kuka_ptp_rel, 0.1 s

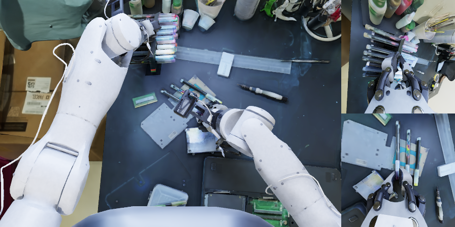R joints -56 -64 45 -81 -69 -24 45, 484 -78 19, 41 43 -81, 86 -48 18, 8. L joints 25 -97 -74 -30 45 21 -44, 684 60 138, 55 -30 -78, 21 -85 48, 0. Camera 185 -5 1017, 28 1 -96, 4 -100 0

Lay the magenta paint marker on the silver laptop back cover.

R: GRIP(0.0)
